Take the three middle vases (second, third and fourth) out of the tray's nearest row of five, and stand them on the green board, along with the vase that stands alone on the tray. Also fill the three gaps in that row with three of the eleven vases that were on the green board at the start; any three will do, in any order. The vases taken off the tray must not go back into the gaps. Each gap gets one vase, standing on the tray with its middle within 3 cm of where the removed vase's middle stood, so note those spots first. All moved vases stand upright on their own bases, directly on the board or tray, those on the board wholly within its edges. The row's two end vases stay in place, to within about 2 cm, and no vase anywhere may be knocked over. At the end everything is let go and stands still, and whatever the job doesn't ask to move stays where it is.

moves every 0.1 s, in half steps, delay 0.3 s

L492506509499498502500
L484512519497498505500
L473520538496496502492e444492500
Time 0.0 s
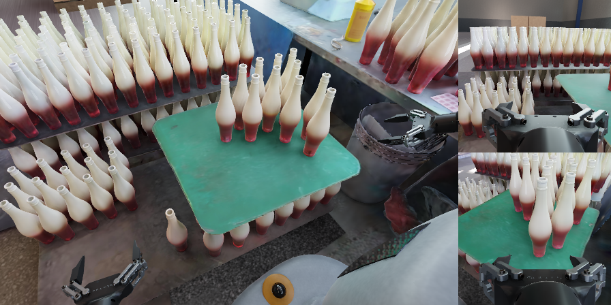C547 R609625389431558543553500585102e690588270 L435631305469528591594498533102e516641174

L464528549497492498492e427492506
L475526543497496498494
L474526545498494499495
L464530549497492498500e437502523
L469528549497494498500e432492518
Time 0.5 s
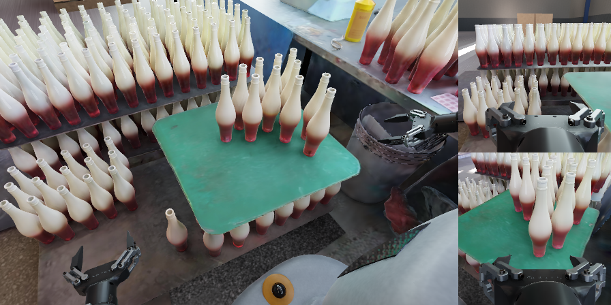C547 R609625389431558543553500585102e690588270 L429635313464530588593500538095e506641176

L467528548496494500495
L466532554497492498495
L466528550497492498500e443498534
L466528550497492498495e438490531
L463532550496492500500
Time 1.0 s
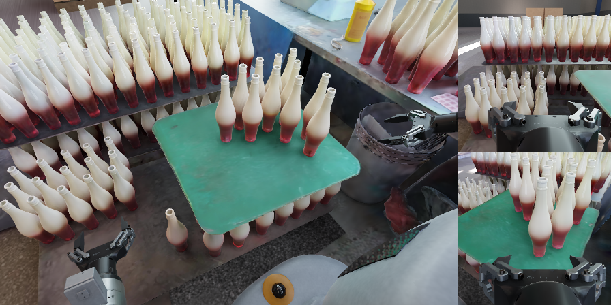C547 R609625389431558543553500585102e690588270 L420642324458532585590500544089e493642183

L469530549498494499500
L464530549498492496495e455498545
L461530551498490496500e448494548
L465526547496494500500
L467530548497494498495
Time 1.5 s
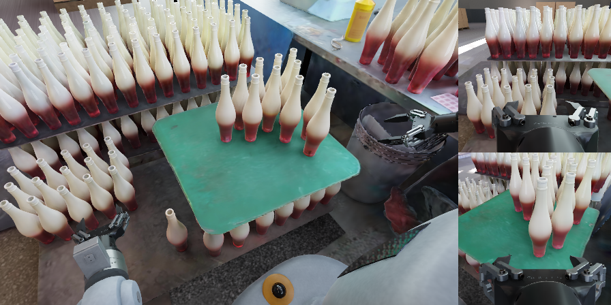C547 R609625389431558543553500585102e690588270 L411649336452535580586500551083e482644195

L461532551497490498500
L464530549497492498500e464496553
L464528549497492498495e460488548
L457530549496490500500
L466530550497492498500
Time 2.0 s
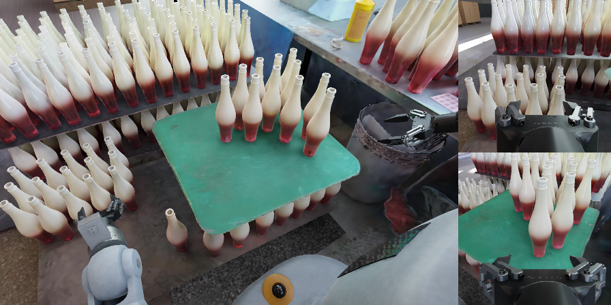C547 R609625389431558543553500585102e690588270 L402656349447538576582499558076e474646209

L465530547497492498500
L457528549497490498500e477492563
L464528546499492497500e475486557
L468524539498494499492
L475524531497494498492
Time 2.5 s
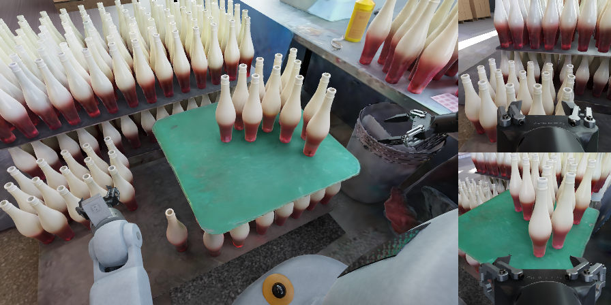C547 R609625389431558543553500585102e690588270 L393663361442541570577500564071e468646224

L477516528498494499495
L480512523
L484512516498496499500e485486521
L488510512e482484515
L488504512
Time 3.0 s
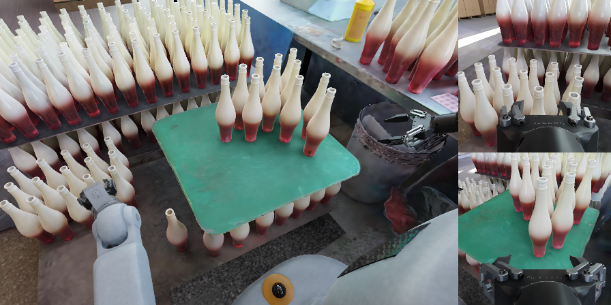C547 R609625389431558543553500585102e690588270 L386668370439542567573500568064e465644236

L489508510498498499500
L491508511
L493506512500498500500
L493506508
L497504505e491490504
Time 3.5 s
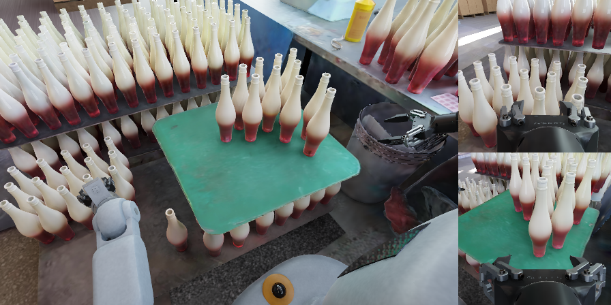C547 R609625389431558543553500585102e690588270 L383670373438543565572499569064e463642240

Le488490500
L497498498
hold
hold
hold
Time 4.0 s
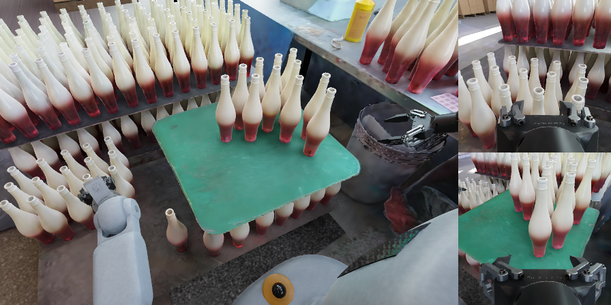C547 R609625389431558543553500585102e690588270 L382671375437543565572499570064e462641242

hold
L491506507
L484514516
L469530528
L464538534
L470532524
L473526519
L476522521
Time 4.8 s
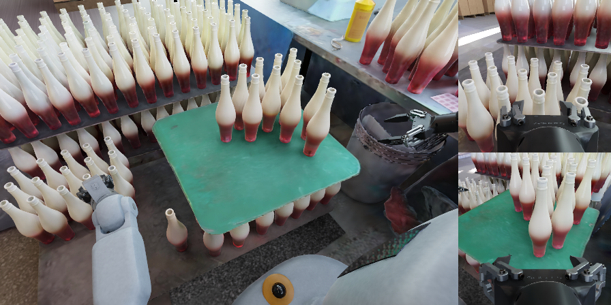C547 R609625389431558543553500585102e690588270 L378675379437543565572499570064e462640246

L480522518
L483520513498498499500
L487516511
L492508509
L493508508
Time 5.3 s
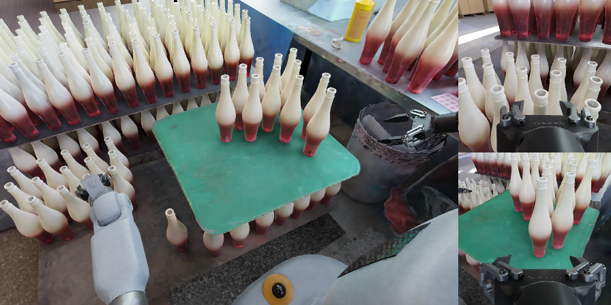C547 R609625389431558543553500585102e690588270 L372681384437543564571499570064e461637255

L492508509
L492510509
L492510509
L493508508
L497504505
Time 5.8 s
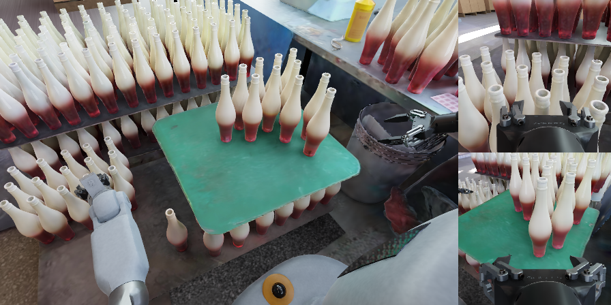C547 R609625389431558543553500585102e690588270 L369683386437544564571499571064e462635260

hold
hold
hold
hold
hold
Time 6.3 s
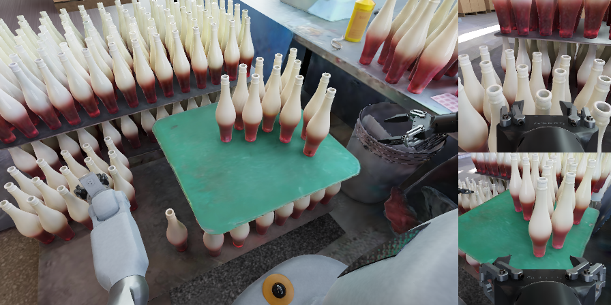C547 R609625389431558543553500585102e690588270 L368684387437544564571500571064e462634262

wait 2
L500500500500500500460
L500500500500500500460
L500500500500500500460
L500500500500500500466
L500500500500500500473
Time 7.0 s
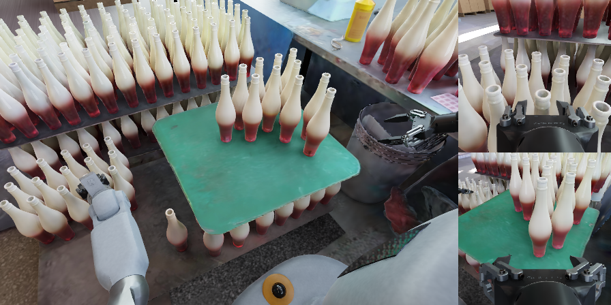C547 R609625389431558543553500585102e690588270 L368684387437544564571500571043e462634263

L500500500500500500473
L500500500500500500473
L501490498
L501478498
L502446497
L501414498
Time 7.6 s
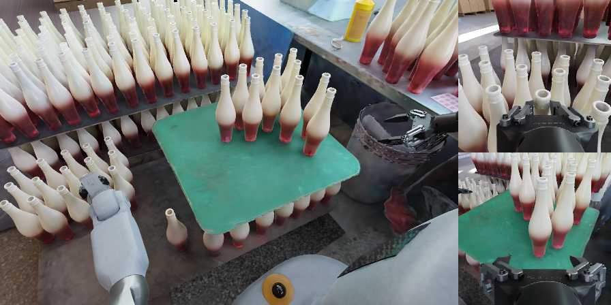C547 R609625389431558543553500585102e690588270 L368684387437544564571500571028e462634262

L502396501
L503398502
L502424501
L499444502
L497466501
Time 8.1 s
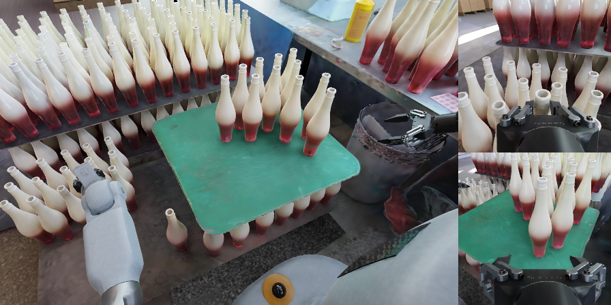C547 R609625389431558543553500585102e690588270 L370671386437545563571500571028e459633258

L496476502
L495484501
L495484501
L495484501
L495484501
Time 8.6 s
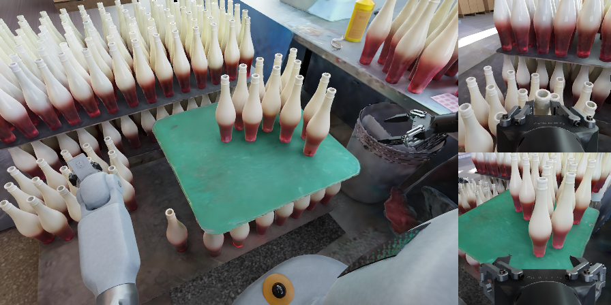C547 R609625389431558543553500585102e690588270 L371664386437545564571500570028e458633257

L496488500
L498494499
hold
hold
hold
hold
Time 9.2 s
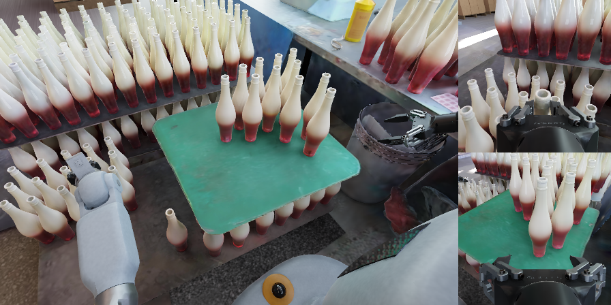C547 R609625389431558543553500585102e690588270 L370662386437544564571500570028e458632256

L507490492
L514478485
L532456470
L546438457
L556422461e485500442
L560416468e481490449
L567414481500506504490
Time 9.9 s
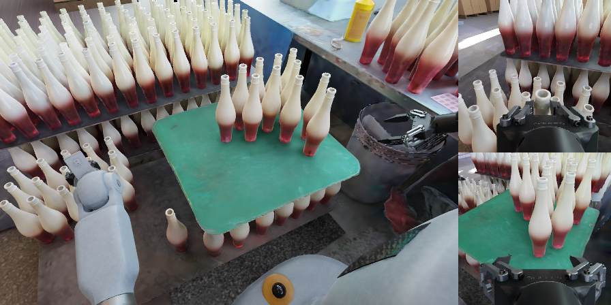C547 R609625389431558543553500585102e690588270 L374656381436545563570500571028e457634251

L573418494499510502490
L570416511502510501490
L564414521502508501490e464452502
L563420542501510503490e455436518
L560422556500512504490
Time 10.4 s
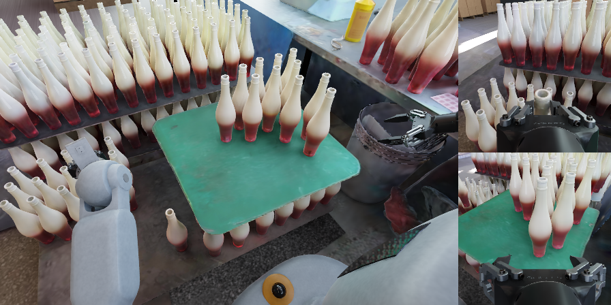C547 R609625389431558543553500585102e690588270 L389636375439545565573500569028e454632243

L555436567499514502490
L553442575501514503490e478442552
L539454567499510502490
L532462560499508502490
L529470554499508502490
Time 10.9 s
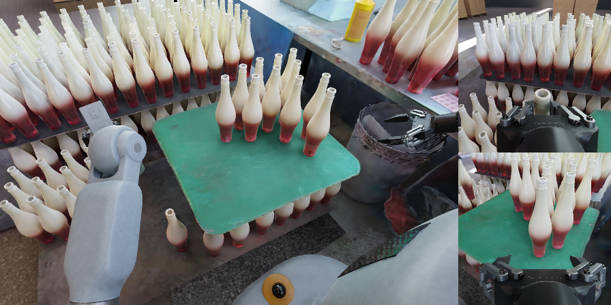C547 R609625389431558543553500585102e690588270 L405618387445544571579499561028e447620250

L530474555499508502490e492452537
L531474558497508501490e493448540
L528470556499508502490
L529474557500508500490
L530482559498508499490
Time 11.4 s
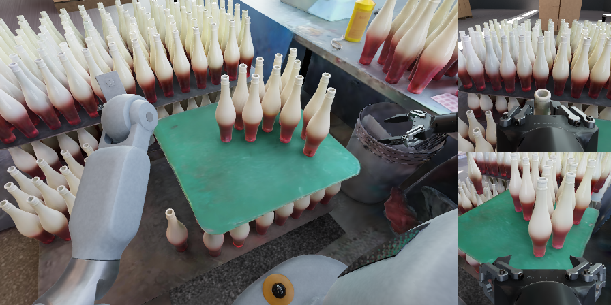C547 R609625389431558543553500585102e690588270 L414609402451544575584500555028e445609262

L530484559499508502490e503450539
L528484558499508502490e502444536
L526486559498508503490
L527488560499506502490
L531494562500506500490
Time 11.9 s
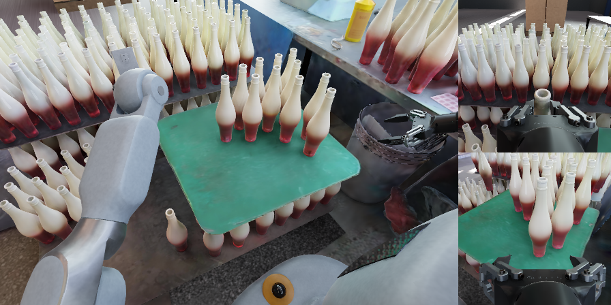C547 R609625389431558543553500585102e690588270 L422602417457544579588499548028e447600273

L528496563500508500490e517450542
L526498559498506499490e516444540
L519500558498504503490
L525506564499506502490
L526514559499506502490
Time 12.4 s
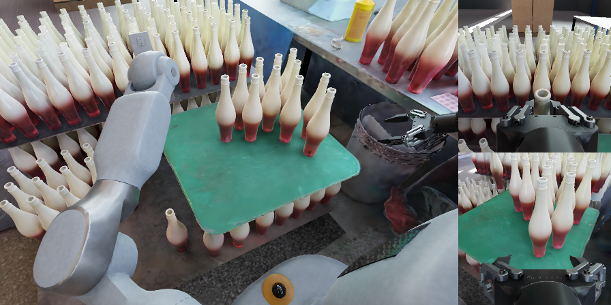C547 R609625389431558543553500585102e690588270 L431600433463544582591499541028e451591284

L508508530e516468521
L500520516e506474510
L495526516498500503490
L505534519
L507528516
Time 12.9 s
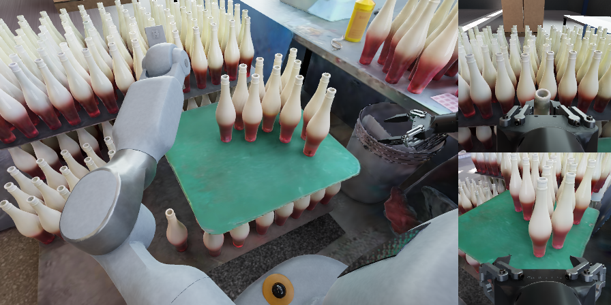C547 R609625389431558543553500585102e690588270 L438602445467543584593499537028e458584293

L503526511500502500490
L499520506e501486503
L496518502e499482502
L495512501
L495512501
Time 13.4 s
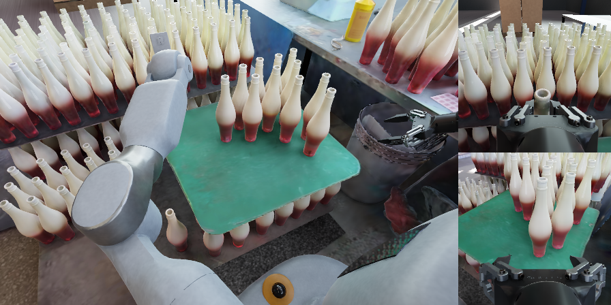C547 R609625389431558543553500585102e690588270 L439608449468544584593499536028e460584296

L497516501
L498520499
L498516499
L497508501e502492501
L497506501e502490501
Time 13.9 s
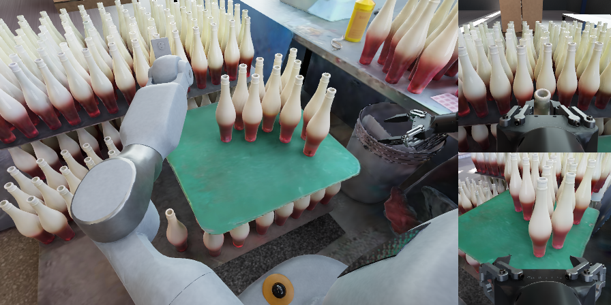C547 R609625389431558543553500585102e690588270 L439611449468543584593500536028e460582296

L498506499
L497506498
L497506498
L497506498
L498504499
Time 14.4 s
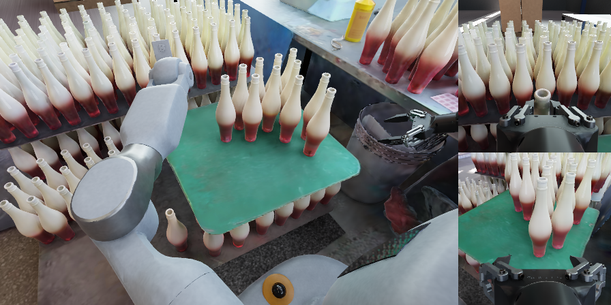C547 R609625389431558543553500585102e690588270 L439611450468543584593500536028e460581296

L498504499
L498504499
L498504499
L498504499
hold
hold
L500502500498500499533
L500502500498500499533
L500500500500500500528
L504498500500502500510
L504498500
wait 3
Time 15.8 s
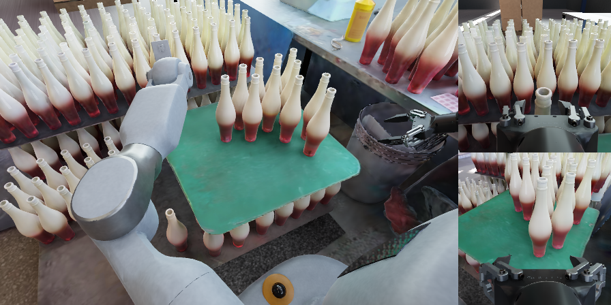C547 R609625389431558543553500585102e690588270 L439612449468544584593500536059e460581295

L504488493
L505476487
L515450471
L523430458
L542438457
L557456462503506499500
L556478472500508500500e480478474
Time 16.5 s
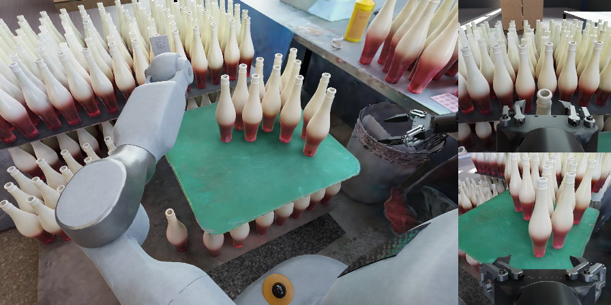C547 R609625389431558543553500585102e690588270 L440606444467545583593500536059e457579292

L555488474500508500500e484478479
L560494473501508503500
L564502475500508500500
L566504474500508500500
L567502472500508500500
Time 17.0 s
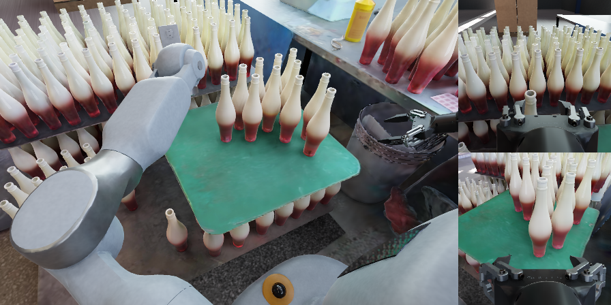C547 R609625389431558543553500585102e690588270 L452598436471544585595500532059e451575285

L565502476501508498500
L565502476501508498500
L566504471501508498500e493490489
L564500475501508498500e494486490
L560500473499508502500
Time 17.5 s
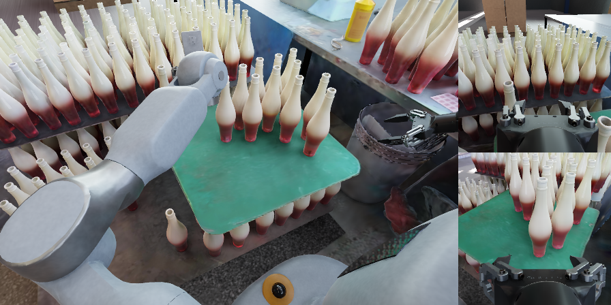C547 R609625389431558543553500585102e690588270 L468598429476544587597501526059e449576282

L564500470500508500500
L562500474500508500500
L553500478500508500500
L543500481500506500500
L537500485
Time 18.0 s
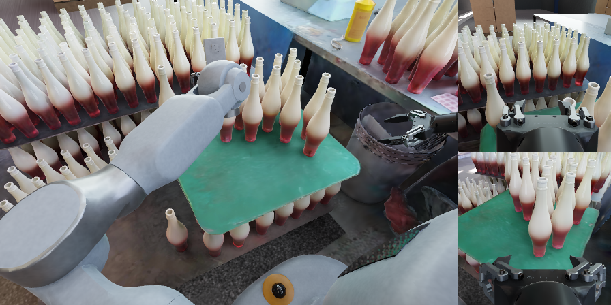C547 R609625389431558543553500585102e690588270 L483599422483544588598500519059e448575281

L530500488501504498500
L528500491
L518500492
L516500493e500488500
L517500494500502500500e500488500
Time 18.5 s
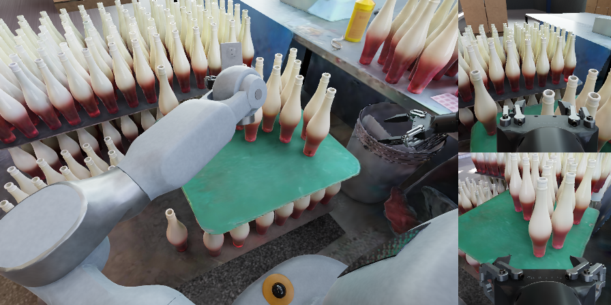C547 R609625389431558543553500585102e690588270 L493599418486544589599501515059e448575281

L515500495
L516502493500502500500
L515502495
L506502497
hold
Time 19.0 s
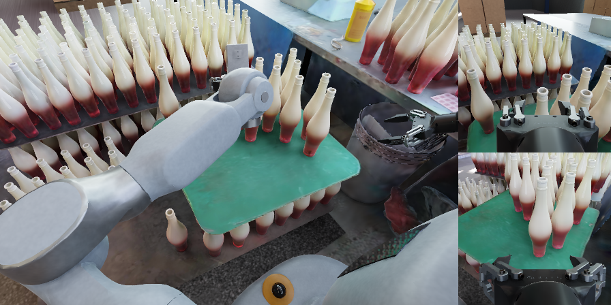C547 R609625389431558543553500585102e690588270 L496599416487544589599500514059e448573281

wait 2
L498508511
L496516523
L493532543
L490540552
L488534540
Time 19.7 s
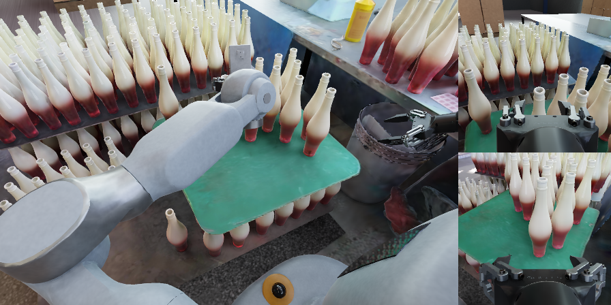C547 R609625389431558543553500585102e690588270 L498599417488544589599500513059e449574282

L488528532
L491524532
L494524529
L493520524
L494516518
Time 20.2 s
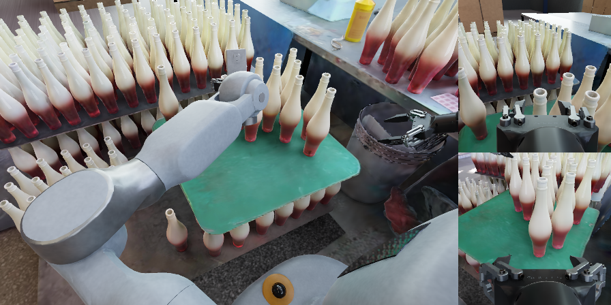C547 R609625389431558543553500585102e690588270 L496606427488544589599500513059e452576287

L496512511
L496510511
L497510512
L497512512
L497512512
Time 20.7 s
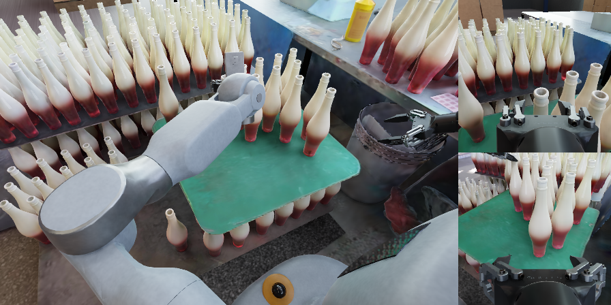C547 R609625389431558543553500585102e690588270 L495610432488544589599500513059e454578290

L497510512
L497506505
hold
hold
hold
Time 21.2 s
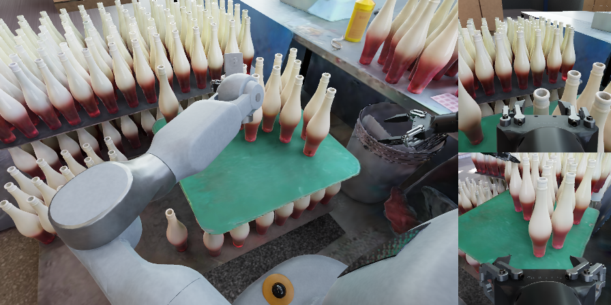C547 R609625389431558543553500585102e690588270 L495612435488544589599500513059e456579291

L499502502500500500460
L499502502500500500460
L500502500500500500460
L500500500500502500471
L500500500500502500473
L500500500500500500473
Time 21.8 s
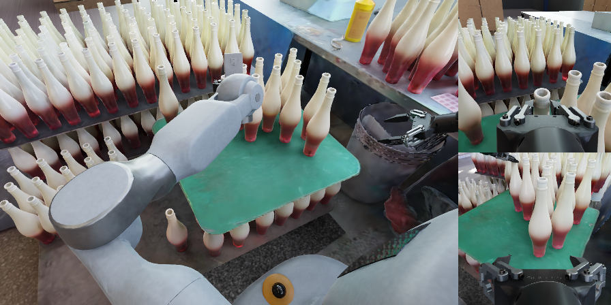C547 R609625389431558543553500585102e690588270 L495612435488544589599500513029e456579291

L500500500500500500473
L500490500
L500480500
L500458500
L499434502
L499430506
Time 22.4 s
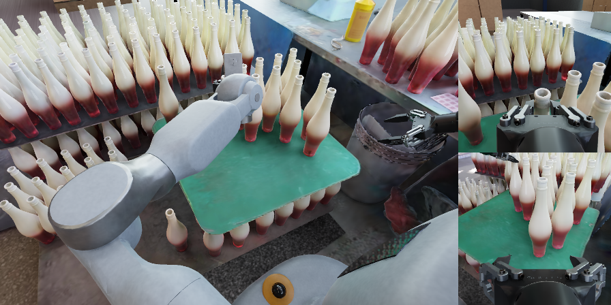C547 R609625389431558543553500585102e690588270 L495612435489544589599500513028e456578291

L499442506
L499468502
L501478503
L501482503
L501482503
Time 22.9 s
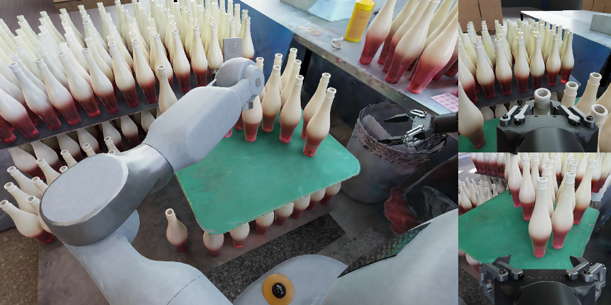C547 R609625389431558543553500585102e690588270 L495604434489545588599500513028e456574291

L501482503
L501482503
L501486503
L499492502
L499496502
hold
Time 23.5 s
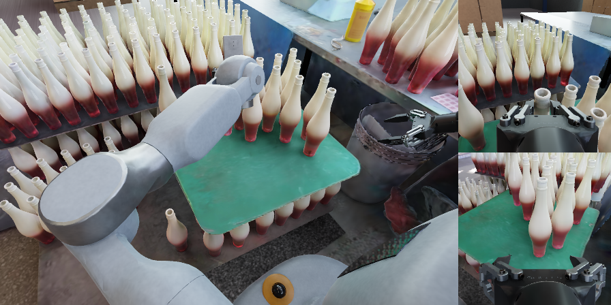C547 R609625389431558543553500585102e690588270 L495602435489544589599500513028e456574291

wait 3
L486498492500498500490
L474496485500494500490
L452494472500492500490
L444494465500492500490
L444496465500490500490
L446496466500490500490
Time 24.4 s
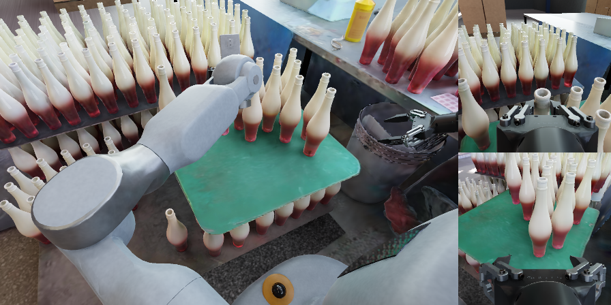C547 R609625389431558543553500585102e690588270 L491601433486544589599500515028e454573289

L447494464500492500490
L441494463500490500490
L441494463500490500490
L443494462500490500490
L442494461500490500490
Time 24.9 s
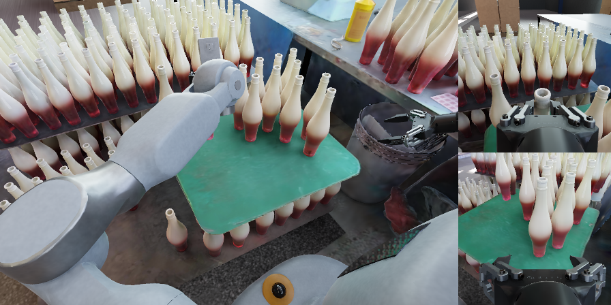C547 R609625389431558543553500585102e690588270 L476599424478544587597500524028e447573280

L441494463500490500490
L441496463500490500490
L442498464500490500490
L441504463498490499490
L442508461498490499490
